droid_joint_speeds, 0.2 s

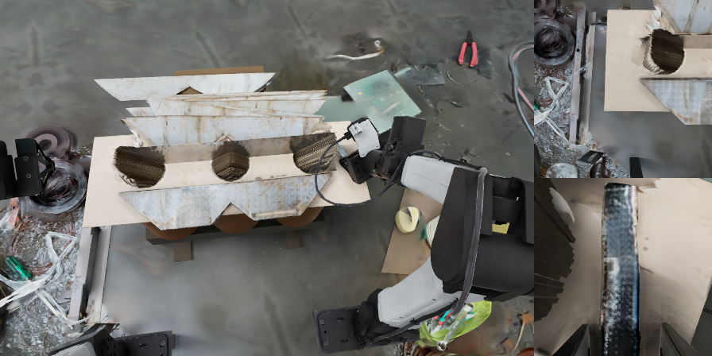R joints -17 103 47 -5 -23 -36, 380 -298 14, 54 24 -81, 42 -91 1, 40. L joints 13 76 98 -85 6 11, 269 295 311, 46 0 -89, 1 -100 0, 98. Camera 50 -9 724, 38 -10 -92, -12 -99 6

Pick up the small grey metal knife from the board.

[0.00, 0.00, -0.03, 0.02, 0.00, 0.00, 0.65, 0.00, 0.00, 0.00, 0.00, 0.00, 0.00, 0.00]
